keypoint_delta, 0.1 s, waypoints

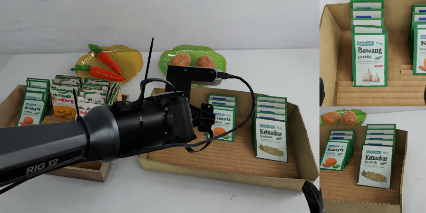R 301 390 174, -7 27 96, 100 8 6, 100. L 32 377 344, 12 72 68, 99 0 -17, 88. Camera 530, -2 72 70, 100 2 0

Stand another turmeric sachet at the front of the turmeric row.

R500500500 L375480502503514483494515485
